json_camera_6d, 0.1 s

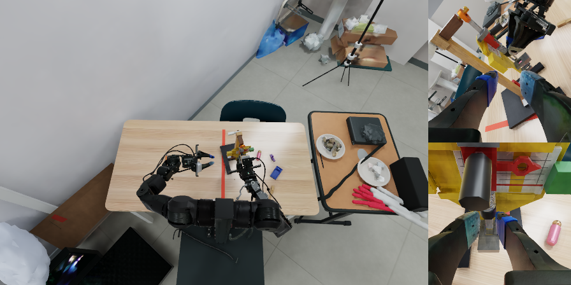R 143 82 1260, -19 -63 75, 98 -20 8, 15. L -4 88 1179, 98 -4 21, -2 96 29, 22. Camera 1328, 0 -46 -89
{"right": {"position": [0.143, 0.082, 1.260], "rotation": [-0.097, -0.751, -0.653, 0.977, -0.197, 0.081], "gripper": 0.015}, "left": {"position": [-0.004, 0.088, 1.179], "rotation": [0.211, 0.291, -0.933, -0.024, 0.956, 0.293], "gripper": 0.022}}

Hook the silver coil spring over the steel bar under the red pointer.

{"right": {"position": [0.142, 0.082, 1.261], "rotation": [-0.103, -0.754, -0.648, 0.975, -0.207, 0.086], "gripper": 0.000}, "left": {"position": [-0.004, 0.088, 1.179], "rotation": [0.211, 0.292, -0.933, -0.026, 0.956, 0.293], "gripper": 0.023}}
